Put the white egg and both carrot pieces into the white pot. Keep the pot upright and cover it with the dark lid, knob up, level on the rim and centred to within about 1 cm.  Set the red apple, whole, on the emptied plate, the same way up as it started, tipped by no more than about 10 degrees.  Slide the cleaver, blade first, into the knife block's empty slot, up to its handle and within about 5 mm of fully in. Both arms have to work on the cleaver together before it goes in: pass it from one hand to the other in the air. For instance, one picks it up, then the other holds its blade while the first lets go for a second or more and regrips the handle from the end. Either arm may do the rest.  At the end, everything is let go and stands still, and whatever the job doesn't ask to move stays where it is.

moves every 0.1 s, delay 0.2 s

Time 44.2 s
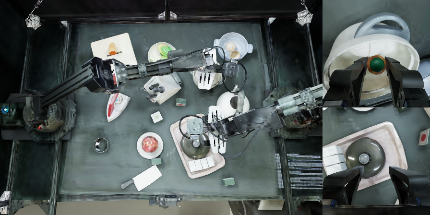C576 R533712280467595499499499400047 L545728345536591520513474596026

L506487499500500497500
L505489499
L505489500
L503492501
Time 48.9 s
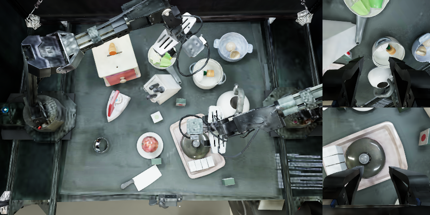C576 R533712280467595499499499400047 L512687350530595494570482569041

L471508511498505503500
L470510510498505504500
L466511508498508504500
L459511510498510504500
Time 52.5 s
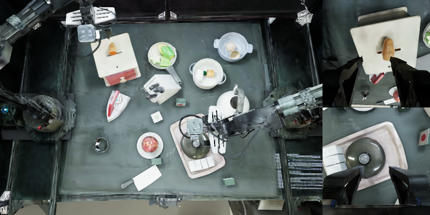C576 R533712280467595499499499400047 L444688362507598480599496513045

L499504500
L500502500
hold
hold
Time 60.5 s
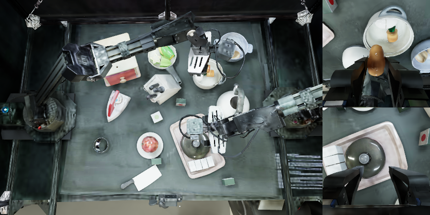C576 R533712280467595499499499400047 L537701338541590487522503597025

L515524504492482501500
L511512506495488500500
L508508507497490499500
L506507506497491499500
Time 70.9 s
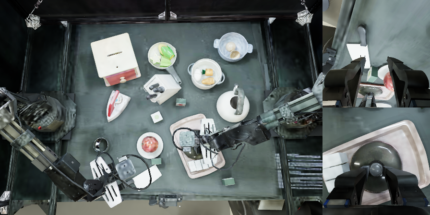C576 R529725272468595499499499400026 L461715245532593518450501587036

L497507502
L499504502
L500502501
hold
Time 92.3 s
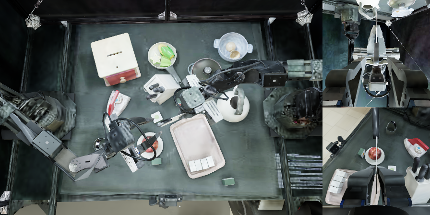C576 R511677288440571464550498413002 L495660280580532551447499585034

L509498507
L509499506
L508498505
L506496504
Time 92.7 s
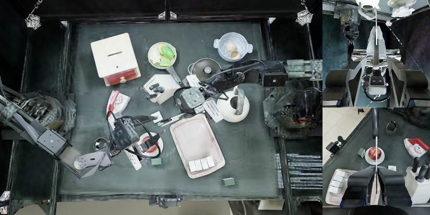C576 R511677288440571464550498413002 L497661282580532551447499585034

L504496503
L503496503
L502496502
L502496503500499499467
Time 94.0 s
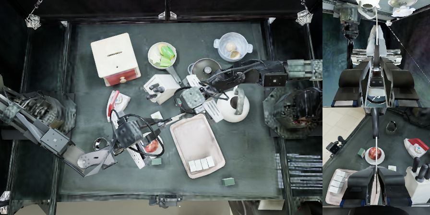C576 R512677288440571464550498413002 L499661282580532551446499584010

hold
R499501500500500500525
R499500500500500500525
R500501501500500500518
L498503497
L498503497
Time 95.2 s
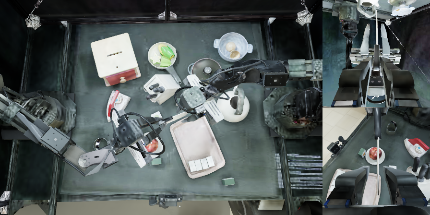C576 R513675288440571463550498413025 L499660283580532552446500584010

R533478511
R536479510
R540486507
R542492504
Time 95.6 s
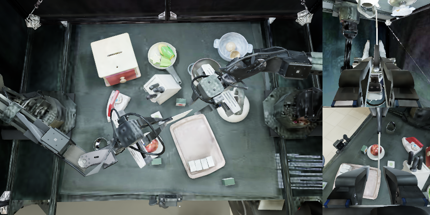C576 R522667292439571464550499414025 L499660283580532551446500584010

R543496502
R543498501 L496492504
R543498501 L493484508501499501492
R541499500 L491479510
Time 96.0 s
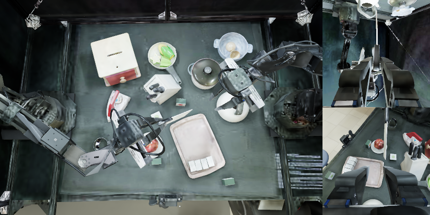C576 R537662294439571464550499413025 L499660283580532551446499584010

R533501500 L487470514501498501492
R525502500 L484463519501497501492
R520503499 L482460521501496501492
R512504500 L479465526501496501492
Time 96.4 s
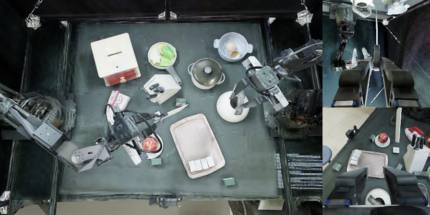C576 R550661294438570464550499413025 L495655286578533553446493584010

R506504500 L476470530502496501492
R501504501 L475473532502496501492
R500505501 L473483534502496502492
R499505501 L472493535502496503492
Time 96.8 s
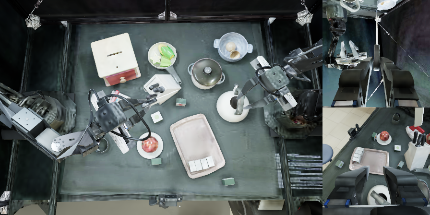C576 R554660294438570464550500413025 L488645293575534556444488582010

R499505501 L472497536503496503492
R500504501 L477512530504495504492
R500503501 L481525524504495505492
L486530518504496505492
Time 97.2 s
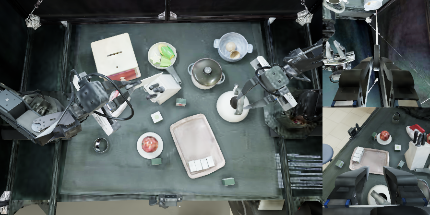C576 R554661294439571464550499413025 L478642304572534560442482579010

L493534510504496503492
L500537504504496502492
L504540499504497503492
L504527498503498503492
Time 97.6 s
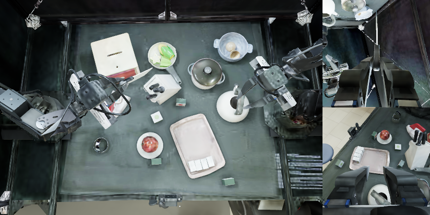C576 R554661295439571464549498413025 L473652309567535565440475576010

L504524496
L504523497501499501492
L504524497
L503520497501499501492
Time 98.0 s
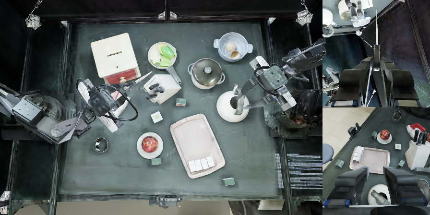C576 R554661295439571464549498413025 L473662309564535568438471573010

L503513498
L502511498
L502511498
L502510498
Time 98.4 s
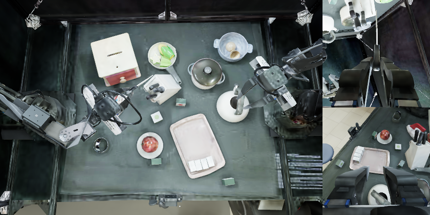C576 R554661295439571464549498413025 L474668308563536569438469573010

L502510498
L502509499
L502510499
L501508499
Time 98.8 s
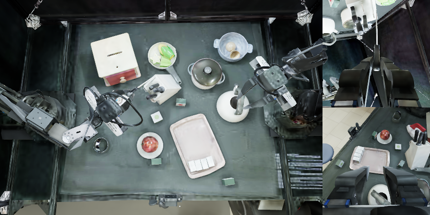C576 R554661295439571464549498413025 L474671308563535569438469572010

L501505499
L501503499
L501502500
hold
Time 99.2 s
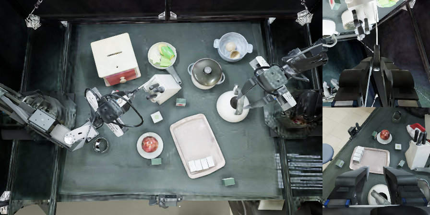C576 R554661295439571464549498413025 L475673308563535569438469572010

hold
hold
L501503499501500499492
L501507499502501499492
L501508498503501498492
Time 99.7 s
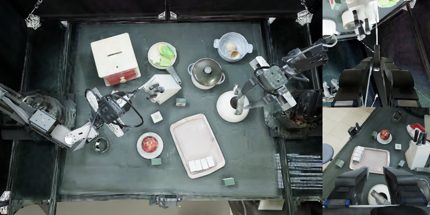C576 R554661295439571464549498413025 L475674307563535569438469572010

L501508498503501498492
L501505499
hold
hold
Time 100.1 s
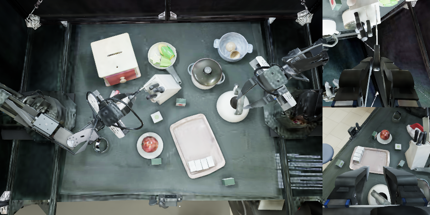C576 R554661295439571464549498413025 L475676307565532569438469572010

hold
hold
L500503500
L500506500
L500507500
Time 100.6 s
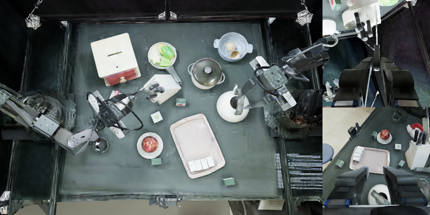C576 R554661295439571464549498413025 L475677307565531569438468572010

L500505499
L500503499
L500503499
L500503499
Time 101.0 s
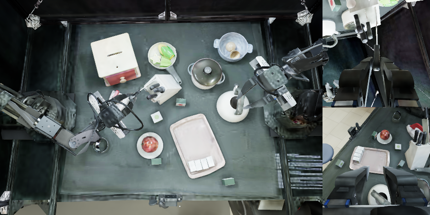C576 R554661295439571464549498413025 L475678307565530570438468572010

L500502499
L499503499
L499503499
L500502499
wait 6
L500495500
L500490500
L500491500
L501491500
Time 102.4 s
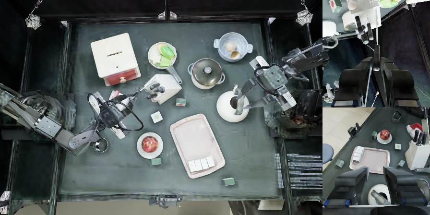C576 R554661295439571464549498413025 L475679307565531569438468572010

L501492500
L501492500
L501492501
L501492501
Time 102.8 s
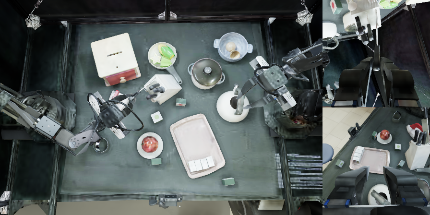C576 R554661295439571464549498413025 L475678307564532569439468572010

L501493500
L501495500
L501496500
hold
hold
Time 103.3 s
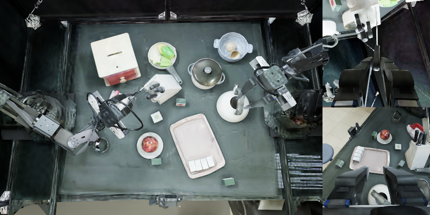C576 R554661295439571464549498413025 L475677307565532569438468572010

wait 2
L500503500
L500506500
L500509500
L500511500
L499510500
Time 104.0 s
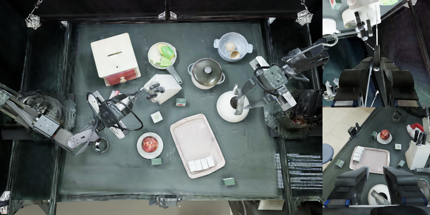C576 R554661295439571464549498413025 L476676307565531569438469572010

L499508501
L498509501
L498508501
L498508501
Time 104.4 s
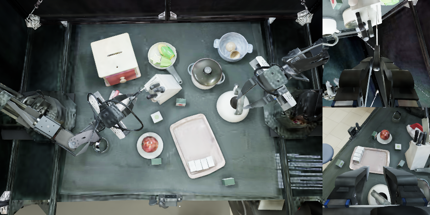C576 R554661295439571464549498413025 L476677307566530569438469572010

L498507500
L498506500
L499505501
L499504501
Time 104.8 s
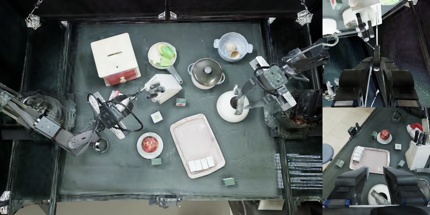C576 R554661295439571464549498413025 L476677306566530569438469572010

L499502501
hold
hold
hold
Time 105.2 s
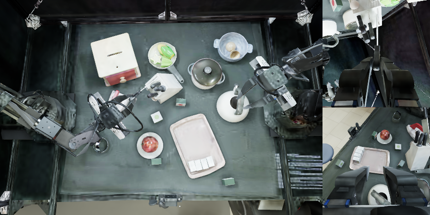C576 R554661295439571464549498413025 L475678306565530569438468572010

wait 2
L500495501
L500490501
L500491501
L502492500
L503491499
L503489499
L504489499
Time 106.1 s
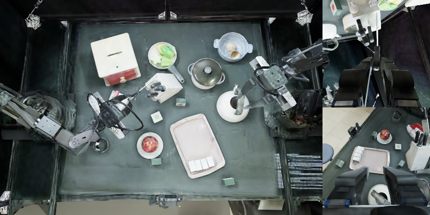C576 R554661295439571464549498413025 L475679307564533570438468572010

L504489499
L503491499
L501494499
L501496500
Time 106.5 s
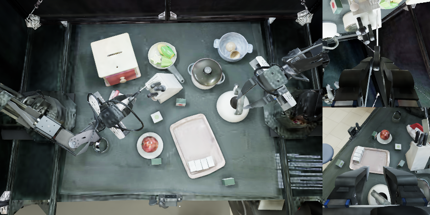C576 R554661295439571464549498413025 L475678307565532569439468572010

hold
hold
hold
hold
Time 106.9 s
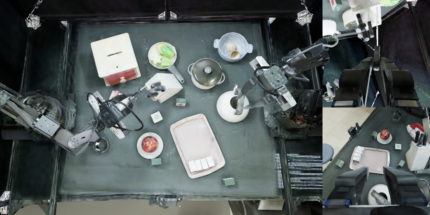C576 R554661295439571464549498413025 L476677307565531569438468572010

hold
L499501502500503501492
L499501505501506501492
L498502509501507502492
L498504509502506502492
L498504506501503502492
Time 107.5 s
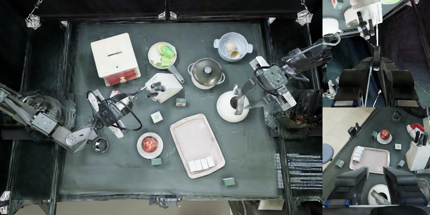C576 R554661295439571464549498413025 L476676307568531566442468575010

L498505503
L498505501
L498505502
L498505502
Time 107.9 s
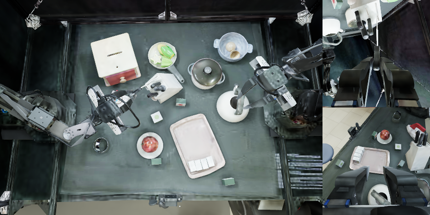C576 R554661295439571464549498413025 L476676309570531564445468577010

L498504501
L499503501
hold
hold
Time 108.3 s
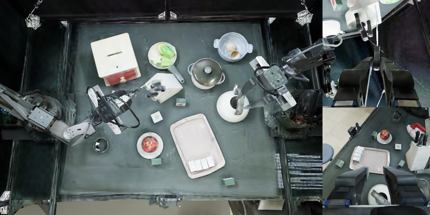C576 R554661295439571464549498413025 L475676309570532564445467577010

hold
L500504499
L500506500
L500509499
L501506499
L501504499
L501502499
